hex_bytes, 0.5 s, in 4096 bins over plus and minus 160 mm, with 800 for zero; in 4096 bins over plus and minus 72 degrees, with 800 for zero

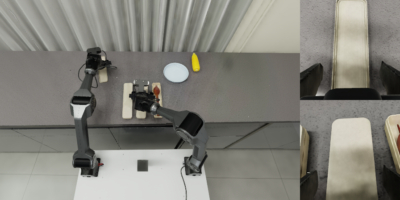R -30 792 506, 0 73 69, 100 4 -4, 74. L -306 787 715, -11 84 52, 97 -1 22, 72. Camera 826, 2 86 51, 100 -2 0

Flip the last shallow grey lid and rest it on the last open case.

95D9E469980372B9093E87847E68C0800800800430
